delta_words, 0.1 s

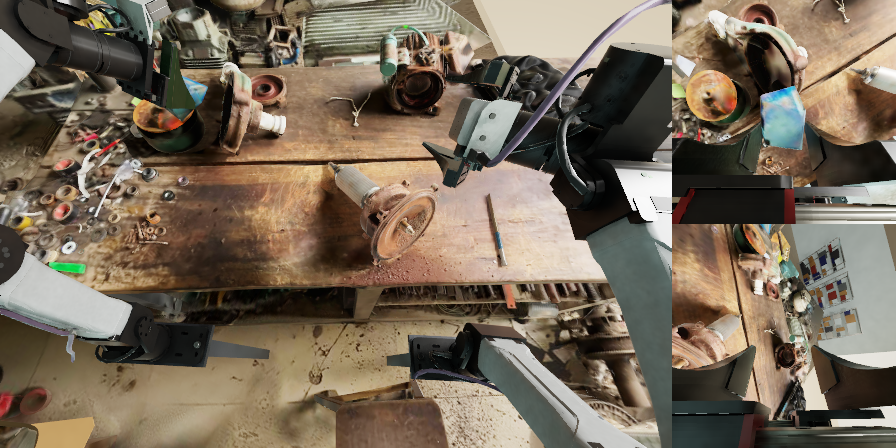R 147 292 321, -79 20 58, 19 -82 55, 87. L -315 364 463, 35 70 62, 86 0 -50, 64. Camera 613, -2 89 45, 100 2 0

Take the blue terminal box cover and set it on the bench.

R left 70 up 9 away 3 tipaway 21 ccw 22 tipright 7 L right 78 up 32 near 57 cw 15 tipright 2 close 40
